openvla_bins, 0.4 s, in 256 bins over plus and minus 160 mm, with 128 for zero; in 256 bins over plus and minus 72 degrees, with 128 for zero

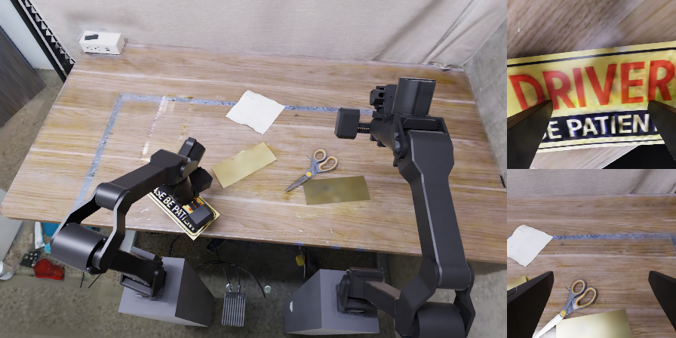R 267 -113 708, 1 -35 94, 100 7 1, 86. L -186 109 874, -3 48 88, 66 67 -34, 86. Camera 838, 2 -48 -88

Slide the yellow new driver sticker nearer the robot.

128 128 128 128 128 128 255 143 135 125 128 124 120 255
